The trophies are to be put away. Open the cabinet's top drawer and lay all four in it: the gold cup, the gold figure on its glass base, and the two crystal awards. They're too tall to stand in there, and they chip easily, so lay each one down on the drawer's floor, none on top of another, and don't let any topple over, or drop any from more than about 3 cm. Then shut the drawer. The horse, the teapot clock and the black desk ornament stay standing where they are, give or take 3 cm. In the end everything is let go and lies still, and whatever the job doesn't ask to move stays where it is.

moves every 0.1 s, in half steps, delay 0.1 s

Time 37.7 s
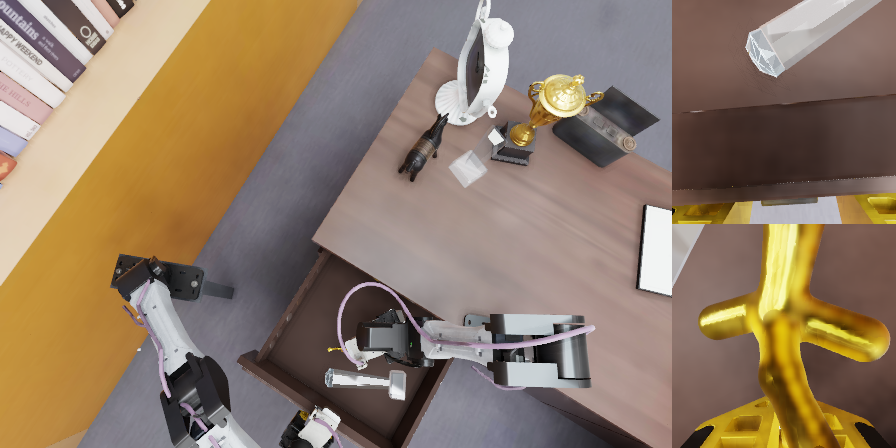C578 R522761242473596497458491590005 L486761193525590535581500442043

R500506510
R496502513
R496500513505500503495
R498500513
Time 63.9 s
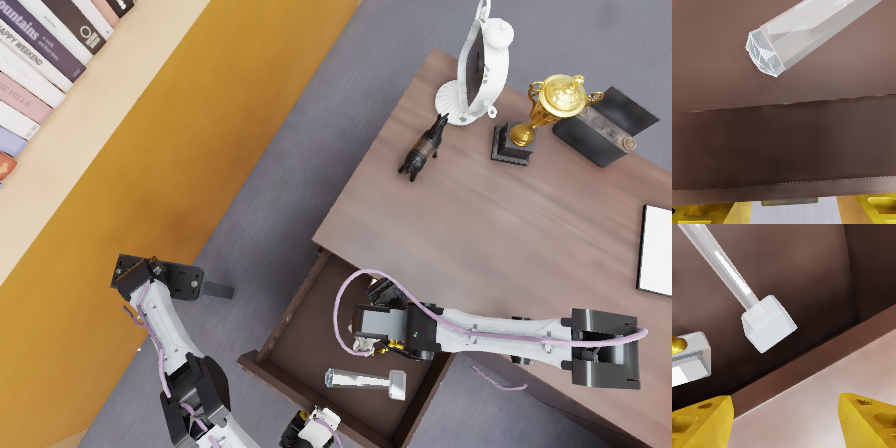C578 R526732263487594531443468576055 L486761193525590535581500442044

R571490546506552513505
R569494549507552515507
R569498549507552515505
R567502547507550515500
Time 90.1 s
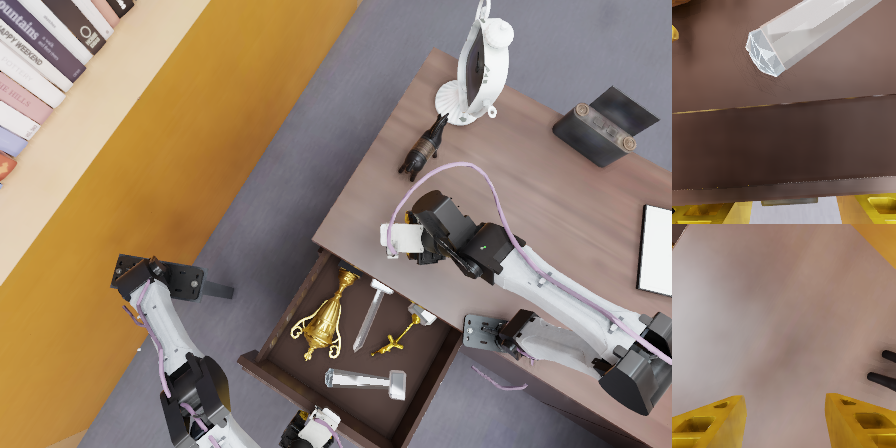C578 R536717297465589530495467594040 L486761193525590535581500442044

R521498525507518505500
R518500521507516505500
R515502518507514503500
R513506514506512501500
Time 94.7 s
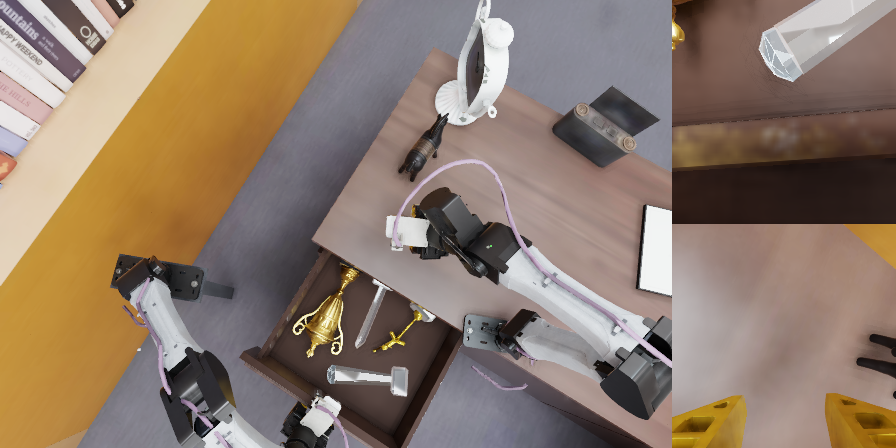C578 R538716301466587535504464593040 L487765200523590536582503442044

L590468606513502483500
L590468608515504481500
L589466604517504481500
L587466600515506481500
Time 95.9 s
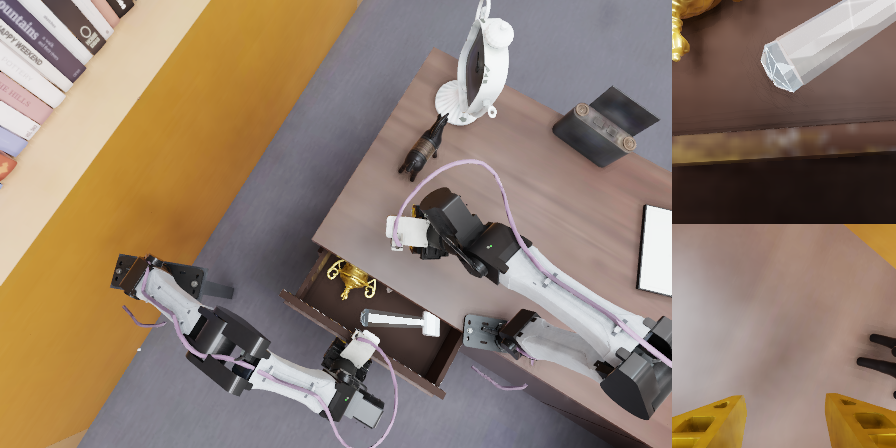C578 R538716300466587535504464593040 L509765236526587542582504443044

L584462599511504482500
L582462599511504484500
L582462599511504484500
L582464599511504484500
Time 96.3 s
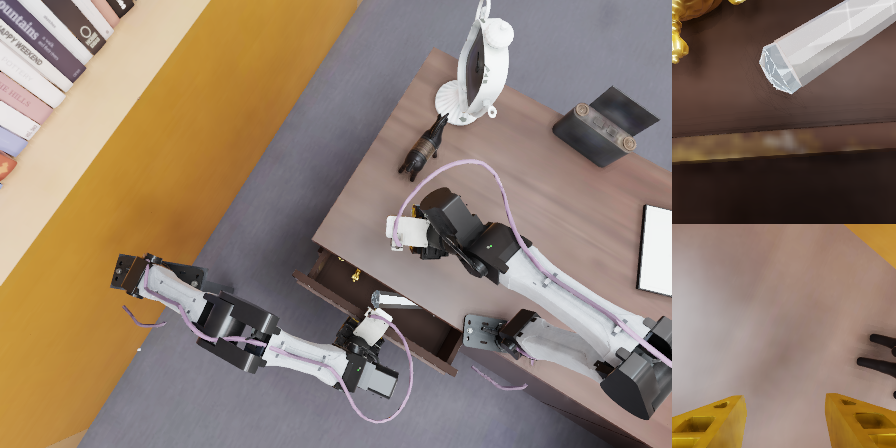C578 R538716300466587535504464593040 L516765248527586542582503442044

L582464599511502484500
L585466601512502486500
L585470601512502486500
L580478600512502488500
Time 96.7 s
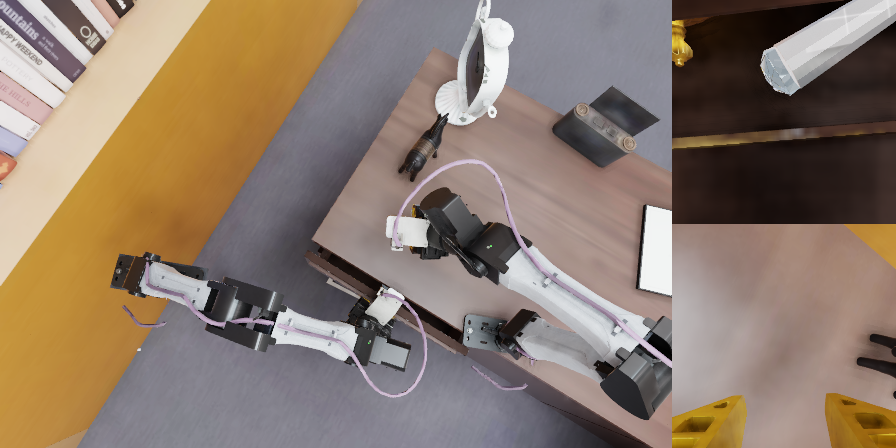C578 R538716300466587535504464593040 L523763257528586543582502442044

L572488599510502490500
L564490588510502490500
L558490577508502490500
L558488577510500488500
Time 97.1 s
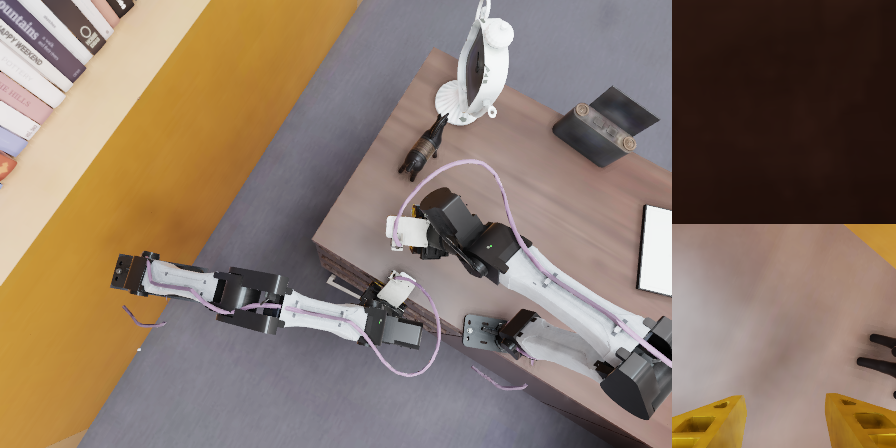C578 R538716300466587535504464593040 L529762266528586542581502441044

L562488585512500486500
L562488587513498483500
L562490587515498481500
L548488563515498479500
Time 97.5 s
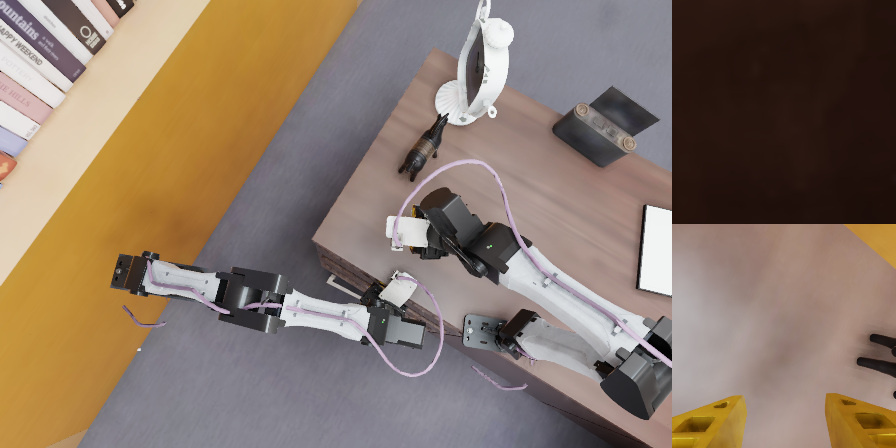C578 R538716300466587535504464593040 L529762266526588540580504440044

L531486539515496479500
L517484517515496479500
L501480496515496481500
L485468474512496486500
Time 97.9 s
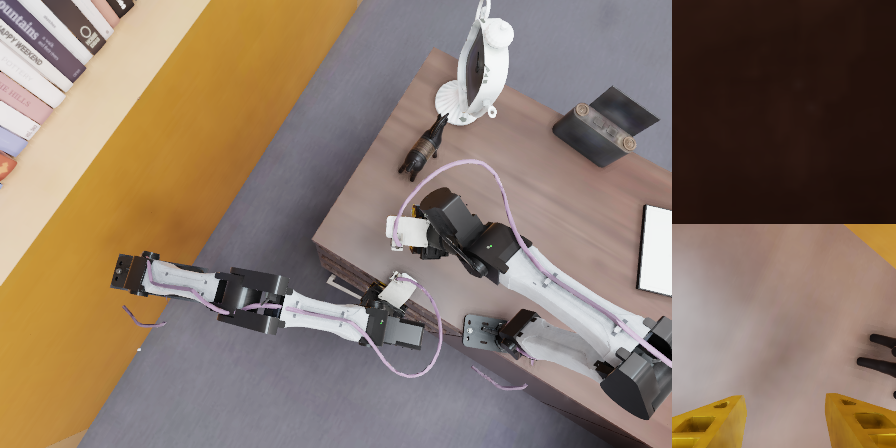C578 R538716300466587535504464593040 L530762266529586543580503440044

L475454452506498489500
L484454454502498489500
L488436453502498487500
L489422461502496486500
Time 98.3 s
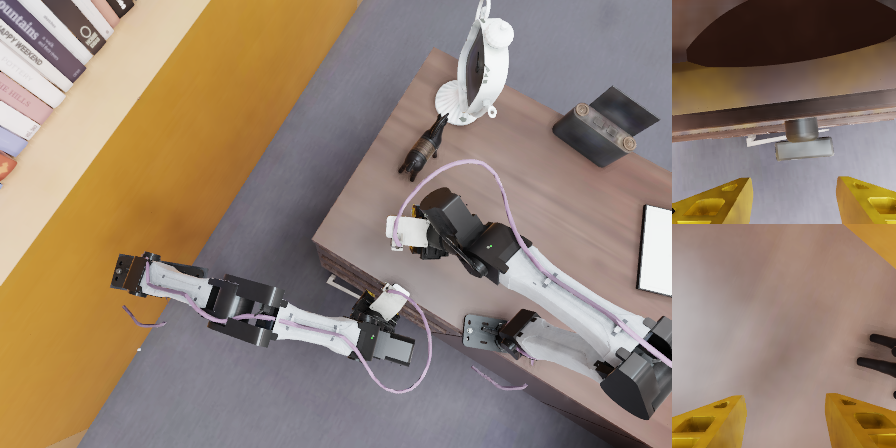C578 R538716300466587535504464593040 L525761259530584545580504440044

L484418468502494487500
L485420472502494489500
L488432476503494491500
L489444482503496491500
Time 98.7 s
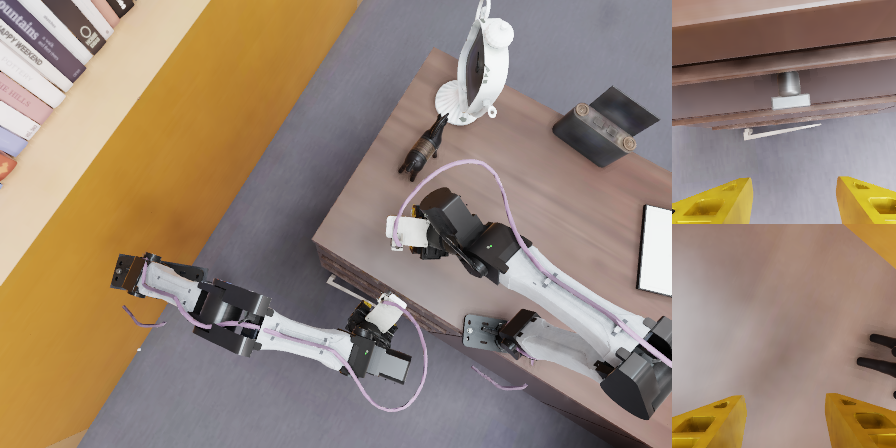C578 R538716300466587535504464593040 L522753254531584545580503440044

L497456492503496491500
L506460499500496490500
L508464501500496490500
L510468500500496490500
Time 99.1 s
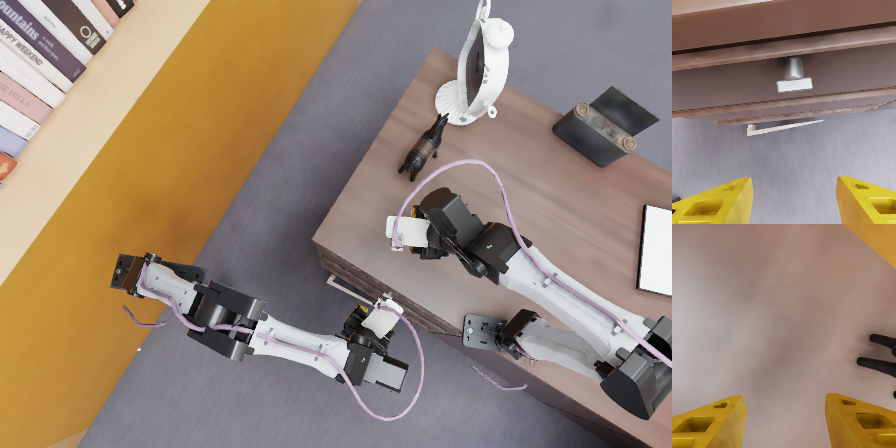C578 R538716300466587535504464593040 L520750252530584546580503441044

L510468500500498490500
L512468500500498490500
L512468500500498490500
L512468500500498490500
L512468500500498490500
L512468500500498490500
L514468500500498490500
L512470500500498490500
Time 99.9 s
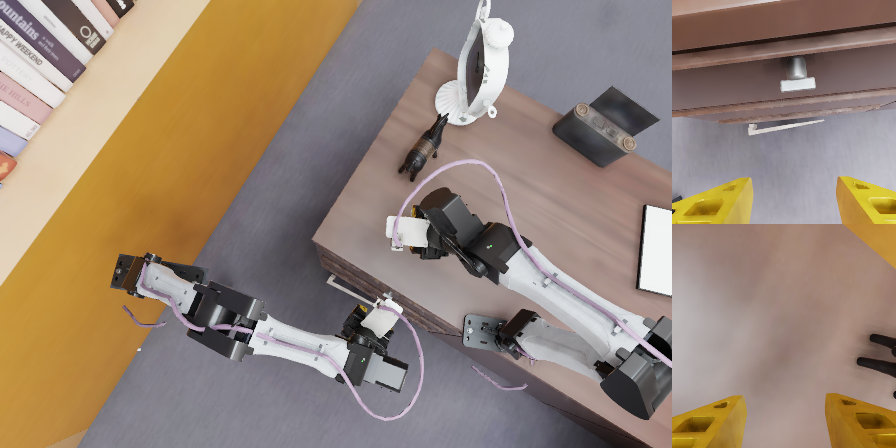C578 R538716301466587535504464593040 L520750252530584546581504441044

L512474500500498490500
L512474500501498492500
L512476500501498492500
L512476500501498492500
L512476498500498490500
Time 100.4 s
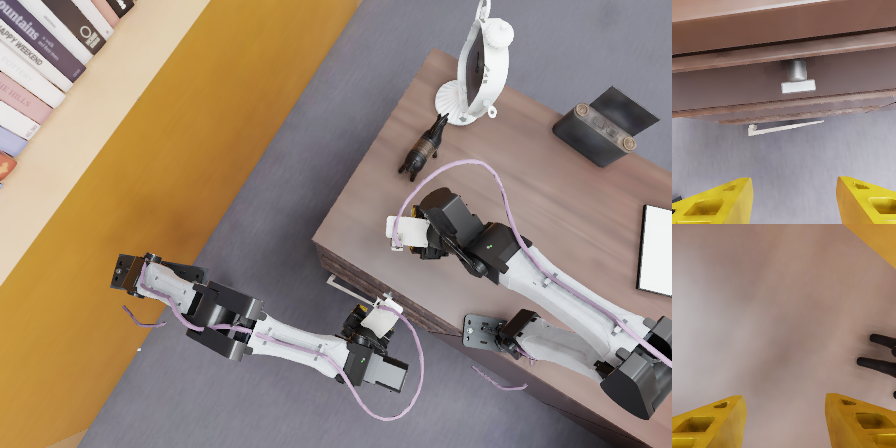C578 R538716300466587535504464593040 L520749252530583546581504441044

L512476498500498490500
L512476498500500490500
L512476498501500492500
L512476498501500492500
L512478498501500492500
L512478498501500492500
L512478498501500492500
L512478498501500492500
L512478498501500492500
L512480498501500492500
L510484496499500492500
L508490497
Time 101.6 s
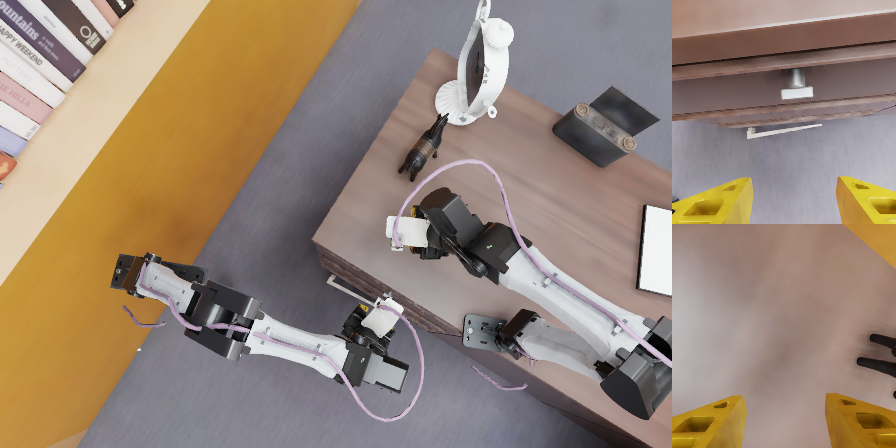C578 R538716300466587535504464593040 L520747253532582547581502442044

L504498497
hold
hold
hold
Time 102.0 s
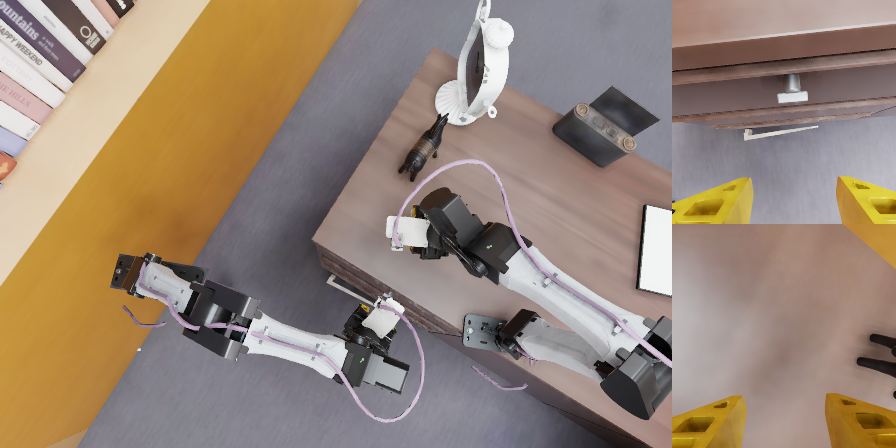C578 R538716300466587535504464593040 L521746253533582547581501442044

hold
hold
hold
hold
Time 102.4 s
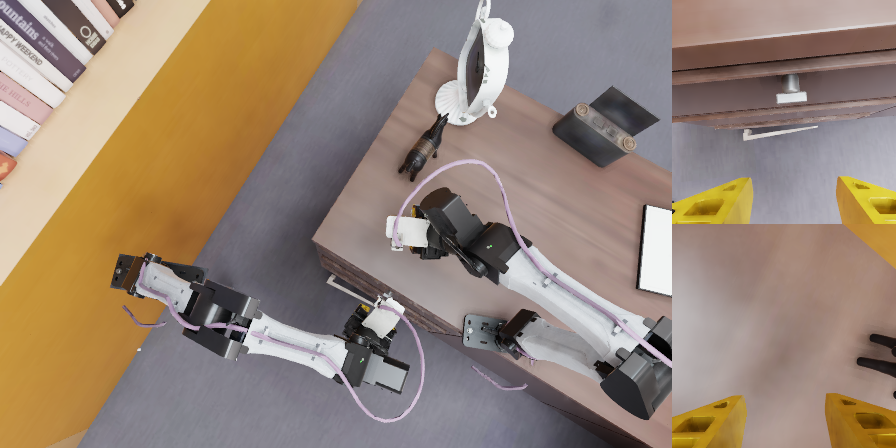C578 R538716300466587535504464593040 L521746253533582547581501442044

done
